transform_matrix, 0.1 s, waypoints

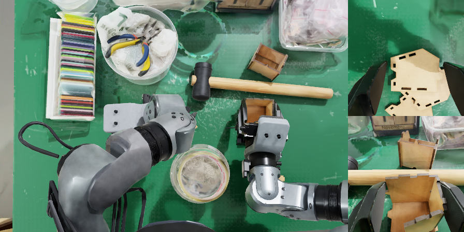R 294 -153 53, 94 -8 -32, -10 -99 -4, 52. L 265 67 17, 3 27 -96, 100 -2 3, 63. Camera 162 12 742, 16 0 -99, -2 -100 0
right matrix: 0.317 -0.098 0.943 0.294 -0.073 -0.994 -0.078 -0.153 0.946 -0.044 -0.323 0.053; gripper: 0.052
left matrix: 0.007 0.999 0.033 0.265 0.962 -0.016 0.274 0.067 0.274 0.030 -0.961 0.017; gripper: 0.063

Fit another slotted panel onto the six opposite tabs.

right matrix: 0.324 0.014 0.946 0.292 -0.041 -0.999 0.029 -0.146 0.945 -0.048 -0.323 0.055; gripper: 0.037
left matrix: 0.007 0.999 0.032 0.265 0.963 -0.015 0.269 0.065 0.269 0.029 -0.963 0.013; gripper: 0.064
